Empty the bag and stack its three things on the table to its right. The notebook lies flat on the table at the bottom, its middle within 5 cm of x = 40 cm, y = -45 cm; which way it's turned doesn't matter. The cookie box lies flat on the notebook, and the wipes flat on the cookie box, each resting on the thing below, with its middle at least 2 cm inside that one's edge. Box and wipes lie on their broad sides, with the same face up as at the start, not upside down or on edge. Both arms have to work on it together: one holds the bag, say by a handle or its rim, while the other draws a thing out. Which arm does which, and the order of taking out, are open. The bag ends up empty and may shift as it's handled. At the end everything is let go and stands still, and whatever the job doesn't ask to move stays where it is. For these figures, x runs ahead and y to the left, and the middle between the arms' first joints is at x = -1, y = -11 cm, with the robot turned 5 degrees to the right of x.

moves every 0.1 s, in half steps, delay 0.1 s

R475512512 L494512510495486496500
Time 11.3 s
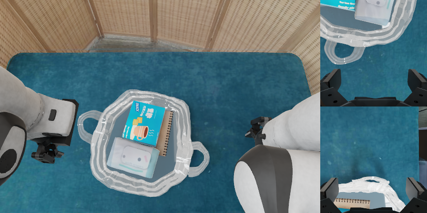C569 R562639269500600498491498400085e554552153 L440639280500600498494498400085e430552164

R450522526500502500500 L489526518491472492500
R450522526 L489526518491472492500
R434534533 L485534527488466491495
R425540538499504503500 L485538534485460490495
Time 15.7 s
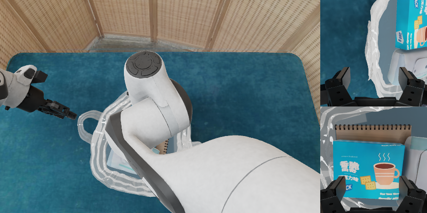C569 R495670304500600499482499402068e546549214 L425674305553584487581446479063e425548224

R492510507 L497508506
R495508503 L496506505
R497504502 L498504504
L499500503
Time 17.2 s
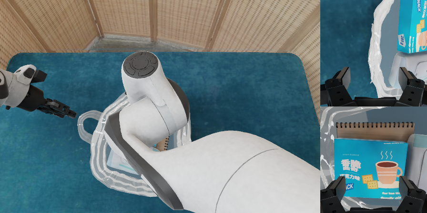C569 R493671305500600500482500402068e546550217 L425675306553584488582446481063e425549225

R434552510 L523544492
R418566514 L529556490
R412574520 L533560488
R413574525 L533560488
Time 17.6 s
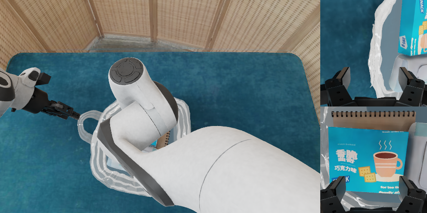C569 R484678304501600501483501402068e543553222 L428680306553584488582445483063e425550227

R416574527 L527554491502504499486
R418574530 L523546492503504501486
R424572532 L518540492503506501490
R436582529 L513528495503506501475
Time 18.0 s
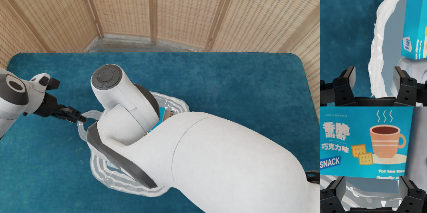C569 R473686305501600500483500402068e539559231 L431686305553584488582445484049e426551230

R449592527 L510518494504506500477
R461592525 L507512496504506500481
R476592523 L505508497504506500465
R487582521 L504508495504506500474
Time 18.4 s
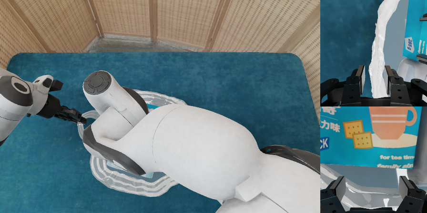C569 R466697307501600500483500402068e534566239 L432688305553584488582445484026e426552232

R495572519 L504508495504506500475
R497560518 L504508495503504501484
R497548515 L504506495502502499493
R497540515 L505504497
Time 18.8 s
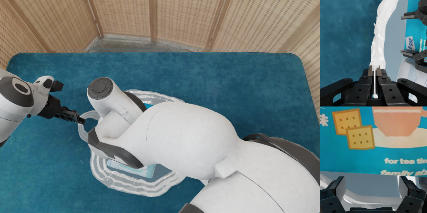C569 R465707307500600499482499402068e531572243 L432688305553584488582446481002e426552232

R497526515 L505502497
R499524514 L505502497
R498524513 L505502497
R500528512 L505502497
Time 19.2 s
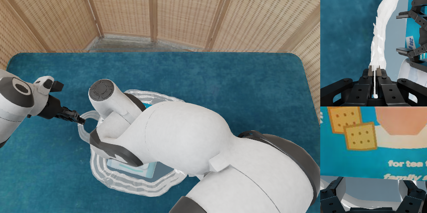C569 R465710308500600499482499402068e530574245 L432689305553584488582446481002e426552232

R499532510 L503502498
R499532510
R499528510
R499522510
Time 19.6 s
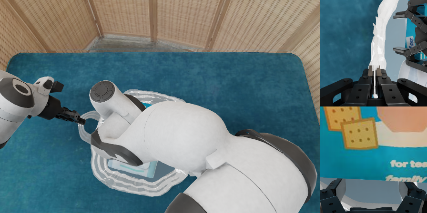C569 R465713308500600499482499402068e530575246 L432689304553584489582445481002e426552232

R500516509
R500516509
R500516509
R500514509
R500514509
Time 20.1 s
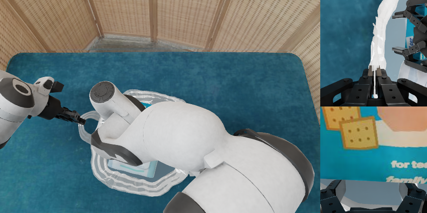C569 R465713308501600499482499402068e529575246 L432689304553584489582445481002e426552232

R500514509
R500514509
R500514509
R500514509
R500514509
R500514509
R507504508
R513492506
R530490504
R548490500
R567490496
R582490490
R589490486500496500500
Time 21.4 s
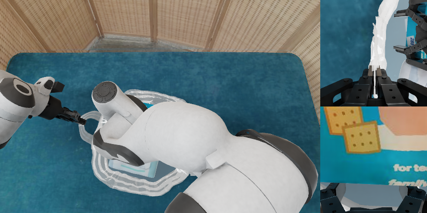C569 R467713309500600500481500402068e530574246 L432689304553584488582445481002e426552232

R590492481497494499500 L497496499
R587490475497492499500 L496494500
R586490474497492499500 L494494501
R585490472497492499500 L494494501
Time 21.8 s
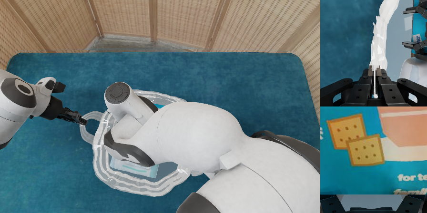C569 R475713308500600501482501402068e534572245 L433690304554583488581445481002e426552232

R583490469497492499500 L492494502
R582490467499492498500 L492494502
R583492464496490498500 L492494502
R586492460496490498500 L492494502
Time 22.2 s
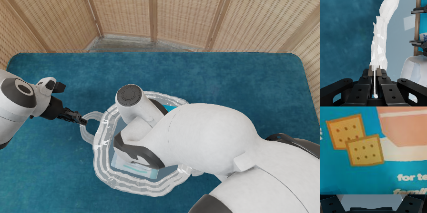C569 R482712307499600501484501401068e537569244 L433690304554583487581445481002e426552233

R590492460496490498500 L490494503
R591490462498492497500 L490494503
R590490460498492497500 L490494503
R589490458498492497500 L490494503
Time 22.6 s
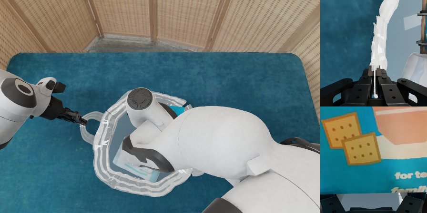C569 R489713304499600501487501401068e540567242 L433690304554583487581445481002e426552232

R592492459498490497500 L490494503
R593490461498490497500 L492494502
R591490462498490497500 L493496504
R594490463498490497500 L495496503
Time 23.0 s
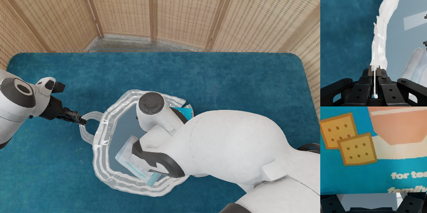C569 R497713301499600501490501401068e543564240 L433689304554583487581445482002e426552232

R595492464498490497500 L497498502
R599492467496492498500
R599490471499492498500
R598490474499492498500 L494502501
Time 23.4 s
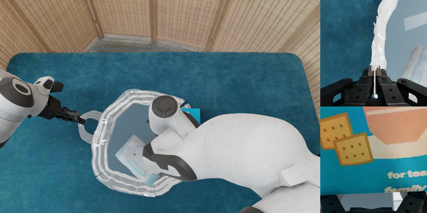C569 R507713299500600500493500400068e547562238 L432689304554584488582445482002e426552232

R598490474499492498500 L485502502
R596490475499490498500 L478502501
R596490475499490498500 L473502501
R596492475499490498500 L471504502
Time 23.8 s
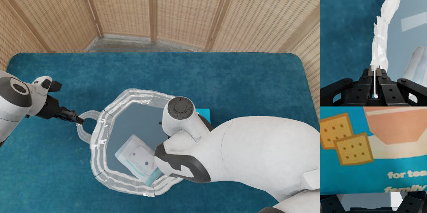C569 R517713298500600500496500400068e551560237 L430688305553584489582446482002e426552232

R597492477499492498500 L471504502
R596492478499492498500 L471504502
R596490478499492498500 L471506502
R596492478499490498500 L470508503
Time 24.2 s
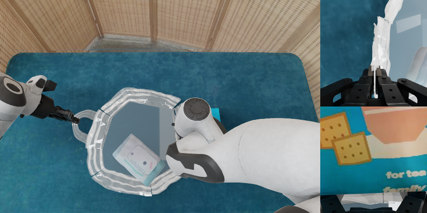C569 R528713297500600500499500400068e555559235 L426688305553584489583446483002e425552232

R594490479499490498500 L471510502
R592492480499490498500 L474512503498506497498
R592492480499492498500 L476516502498506497498
R592494480500492500500 L476518502498508497498
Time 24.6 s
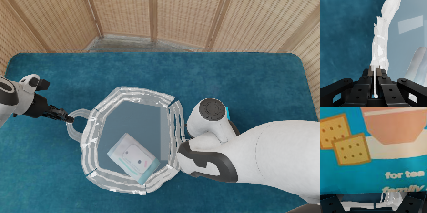C569 R538713296500600500503500400068e559558234 L421687305552585490583447484002e424552232

R592494480500492500500 L476518502498508497498
R589494479500492500500 L478518501498508497498
R585494479499492498500 L478518501500508496498
R580494479499492498500 L478518501499508494498
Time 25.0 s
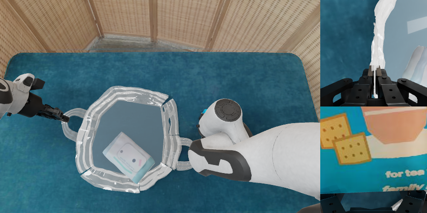C569 R550713296500600500506500400068e564558233 L416687306551585490584448484002e422552233

R574492481499492498500 L484518500499508494498
R554492481499494498500 L495518499499510494498
R537492481 L503520498499510494498
R516490479 L512520498499510494498
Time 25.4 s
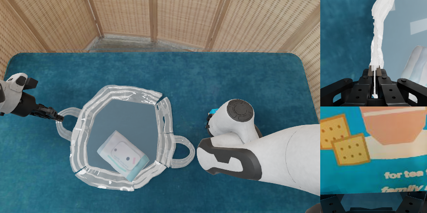C569 R556713296500600500508500400068e566558233 L412686307551585491584448485002e421553233

R503486477 L515520498499510494498
R487480477 L517518497499510494498
R471472477 L516518496499510494498
R446458478489508504517 L516518496499510494498
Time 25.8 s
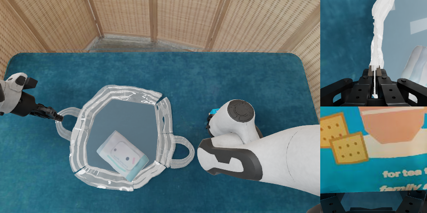C569 R556713296500600500509500400068e566558232 L412687307552585490584448484002e421553234

R427448477478520506517 L515516494497508495498
R444452479478518506514 L513512495
R444448486474522508505 L512508498
R441448485471528510500 L511502499
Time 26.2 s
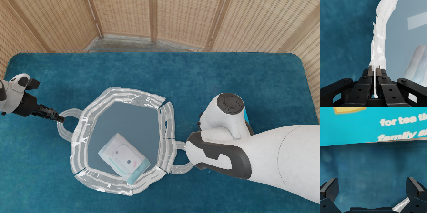C569 R544707295497600493502493400085e563556230 L412689306553584487582446481002e421554236

R457462485474524508500 L509498500
R446460487473526509500 L507496501
R438460485469530511500 L505496501
R422458485464534514500 L503496501
